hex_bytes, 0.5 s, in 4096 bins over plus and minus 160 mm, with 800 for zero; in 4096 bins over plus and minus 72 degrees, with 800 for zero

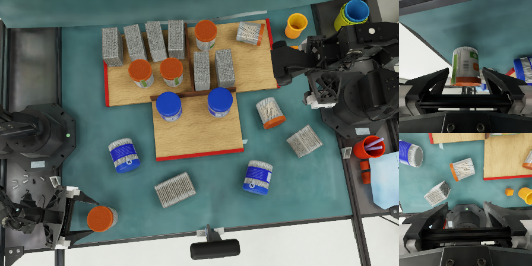R 244 701 268, -7 100 0, -8 0 100, 67. L -302 869 -41, 64 77 -6, 10 0 99, 66. Camera 930, -1 98 21, 100 1 0

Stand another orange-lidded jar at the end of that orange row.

8008008008008008000007A37F794280F800809000
